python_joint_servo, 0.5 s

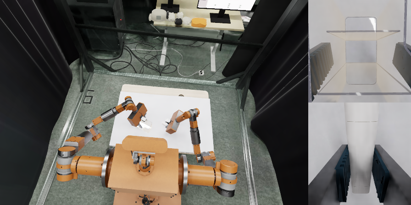R joints 125 -90 -104 -97 30 116 -41, 404 -114 93, 12 35 -93, 94 -33 0, 19. L joints -124 -86 146 -96 -49 97 49, 418 78 73, -15 -31 -94, -90 43 0, 62. Camera -145 -43 1354, 51 3 -86, 8 -100 1
right.servo_j([2.190, -1.567, -1.817, -1.686, 0.522, 2.022, -0.723])
right.gripper.move(0.019)
left.servo_j([-2.172, -1.503, 2.546, -1.671, -0.850, 1.702, 0.853])
left.gripper.move(0.062)

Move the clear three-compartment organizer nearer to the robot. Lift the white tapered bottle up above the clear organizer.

right.servo_j([2.177, -1.563, -1.804, -1.699, 0.538, 2.009, -0.730])
right.gripper.move(0.017)
left.servo_j([-2.169, -1.508, 2.542, -1.670, -0.845, 1.708, 0.852])
left.gripper.move(0.080)
